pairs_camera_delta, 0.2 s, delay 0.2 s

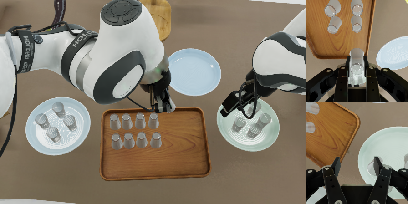R 212 22 844, -37 55 75, 78 -24 57, 62. L 35 -2 808, 26 43 87, -7 -89 46, 27. Camera 850, 2 -49 -87

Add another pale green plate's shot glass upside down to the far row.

R: position x=+27 y=+15 z=+9 rotation rx=+4.7 ry=+7.4 rz=-7.3 grip=-1 | L: position x=+14 y=+12 z=+26 rotation rx=-2.4 ry=-9.1 rz=+6.7 grip=-27
